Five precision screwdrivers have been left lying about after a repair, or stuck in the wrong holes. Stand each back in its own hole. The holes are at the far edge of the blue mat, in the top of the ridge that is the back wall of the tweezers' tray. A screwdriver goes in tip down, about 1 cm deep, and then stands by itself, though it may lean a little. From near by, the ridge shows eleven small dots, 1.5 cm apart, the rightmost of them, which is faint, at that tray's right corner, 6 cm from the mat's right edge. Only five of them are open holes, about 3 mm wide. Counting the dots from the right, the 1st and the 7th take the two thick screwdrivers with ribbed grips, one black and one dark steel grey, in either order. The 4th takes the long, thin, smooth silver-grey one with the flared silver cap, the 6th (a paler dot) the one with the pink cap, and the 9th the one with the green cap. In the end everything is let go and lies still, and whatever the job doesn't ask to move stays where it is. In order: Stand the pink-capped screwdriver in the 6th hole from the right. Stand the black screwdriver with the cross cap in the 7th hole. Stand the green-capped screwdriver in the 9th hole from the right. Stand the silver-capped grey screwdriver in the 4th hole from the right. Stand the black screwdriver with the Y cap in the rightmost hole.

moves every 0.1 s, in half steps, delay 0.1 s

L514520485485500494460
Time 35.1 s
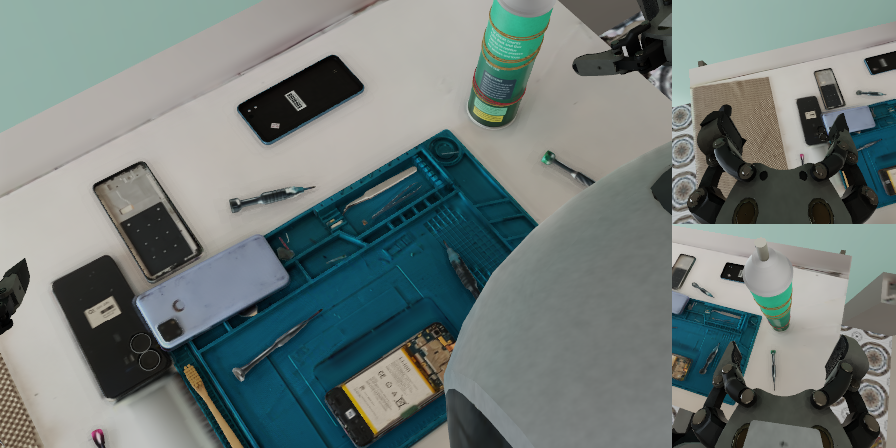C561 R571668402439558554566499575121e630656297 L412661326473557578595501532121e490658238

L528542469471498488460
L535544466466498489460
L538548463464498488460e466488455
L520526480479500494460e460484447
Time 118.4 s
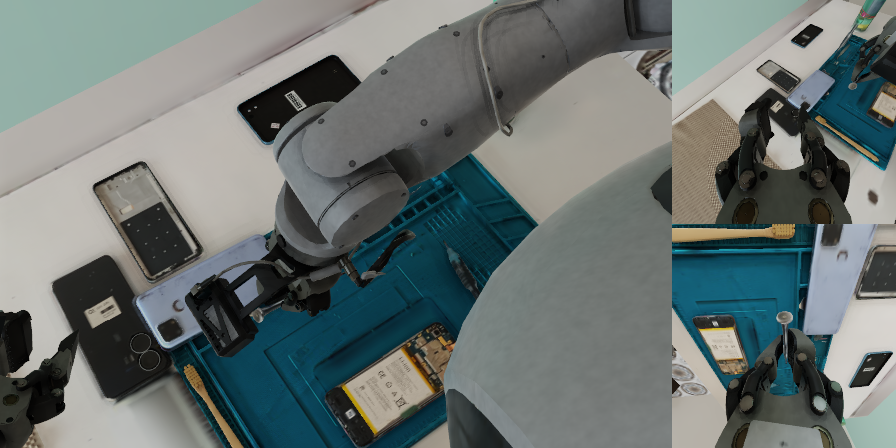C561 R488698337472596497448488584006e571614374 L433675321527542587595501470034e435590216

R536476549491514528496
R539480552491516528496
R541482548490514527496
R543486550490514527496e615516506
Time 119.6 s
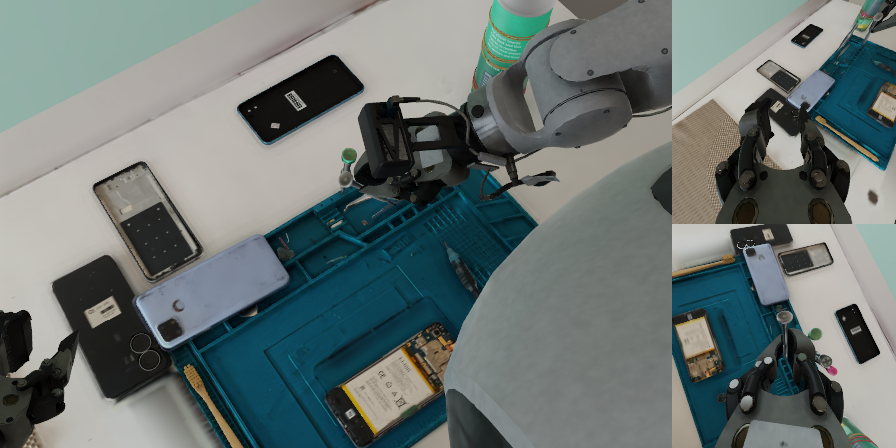C561 R507686365419559496484485598006e629614375 L433675321527542587595501470034e435590216

R544496555491516526496
R542496557491516526496e546504472
R541496556491514526496e538506473
R539498554491514526496
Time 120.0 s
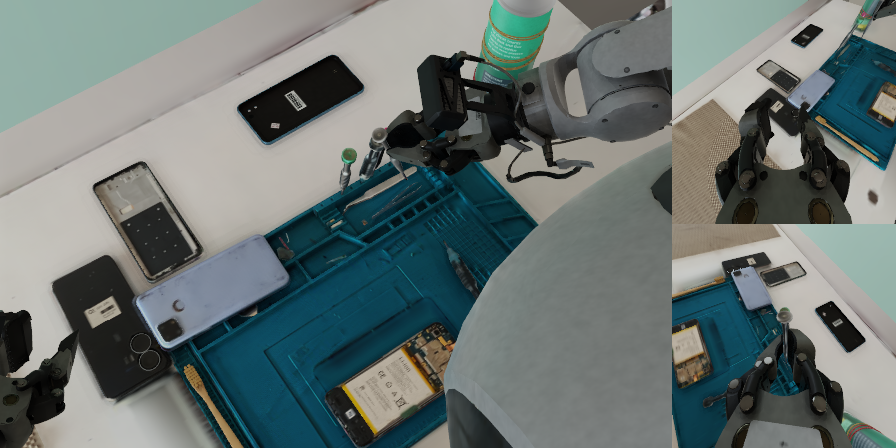C561 R514683376408540501496490599006e638614370 L433675321527542587595501470034e435590216

R538498553489514524496
R530498553489514524496
R522498551492514524496
R511502528495508514496
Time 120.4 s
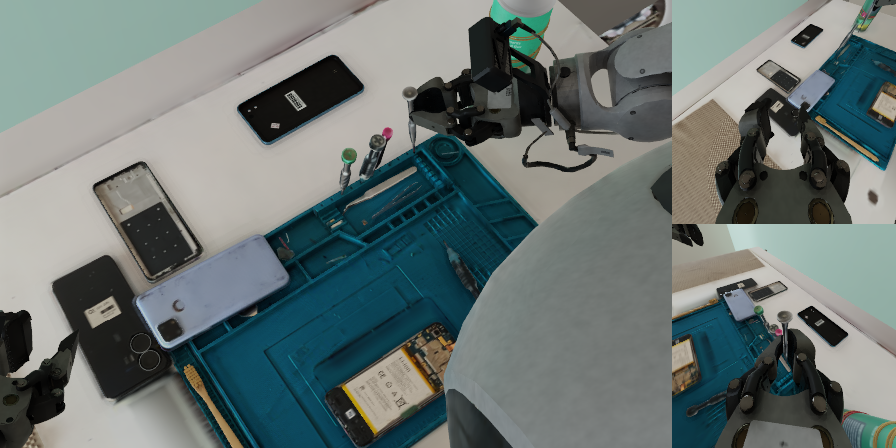C561 R520681387403521508508497600005e640616368 L433675321527542587595501470034e435590216

R494506521495506514496
R483504522494508518496
R484508518495508514496
R488512506497504508496
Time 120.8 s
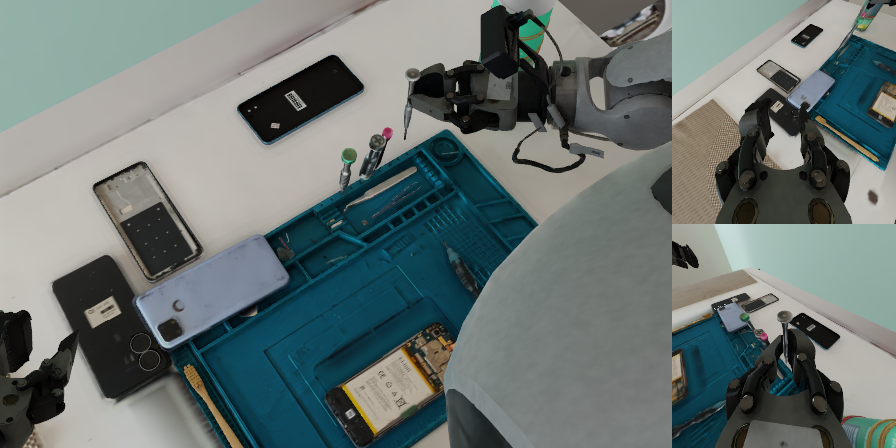C561 R518682391402512513513502599005e637619368 L433675321527542587595501470034e435590216

R490514503
R492514501
R492512501
R493512502
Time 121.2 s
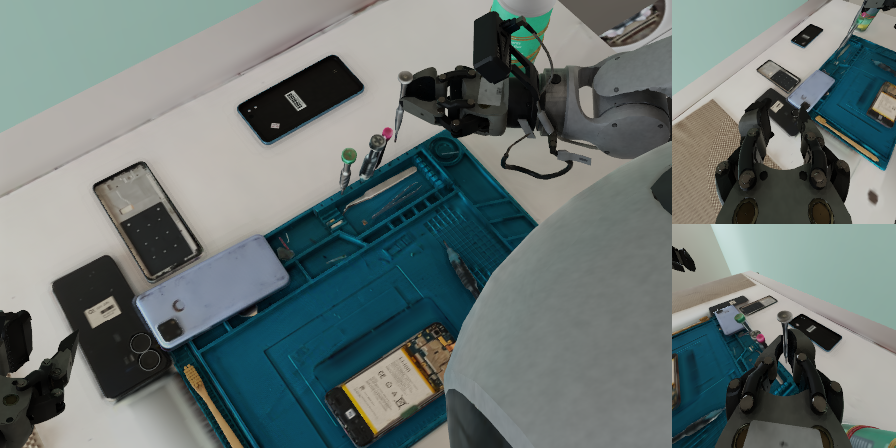C561 R516684392401511513514502599005e635622368 L433675321527542587595501470034e435590216

R494510501
R494510501
R496510499
R498506499
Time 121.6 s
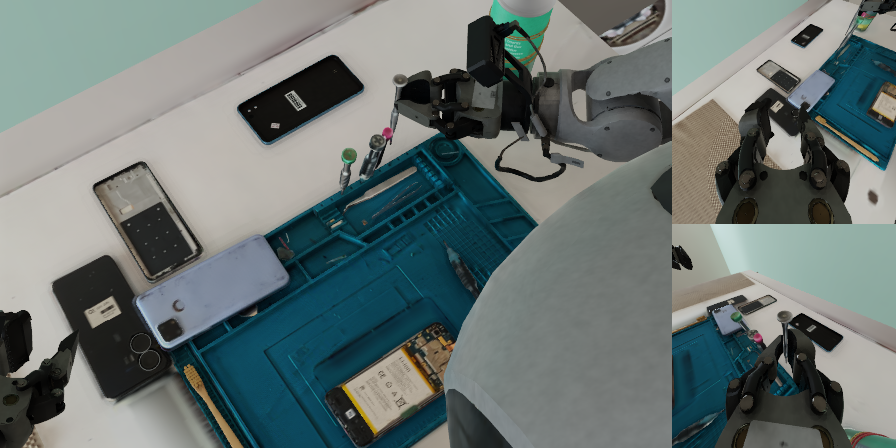C561 R515686392401511514514502599005e633623369 L433675321527542587595501470034e435590216

hold
Re502508494
Re502508494
hold
